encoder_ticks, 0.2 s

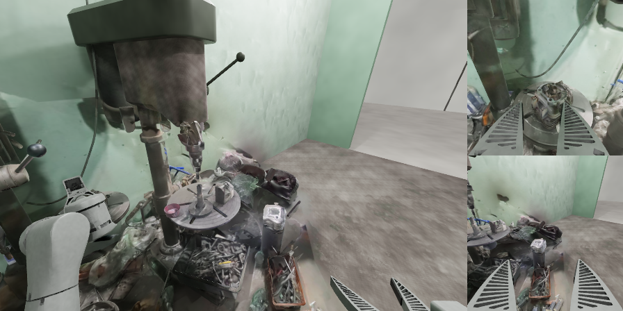R joints -149 7 8 -168 7 0 8, 280 -261 130, 93 -1 -36, -1 -100 0, 119. L joints 47 3 -20 -134 -36 67 57, 537 539 113, 61 66 -45, 73 -68 0, 73. Base. Camera 28 25 546, 91 -1 -42, 0 -100 1
353,2125,2137,140,2124,2050,2135,119,2582,2077,1816,528,1641,2815,2699,73,0,0,2048

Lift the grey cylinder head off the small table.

353,2125,2137,140,2124,2050,2135,119,2558,2036,1816,535,1738,2827,2649,72,0,0,2048
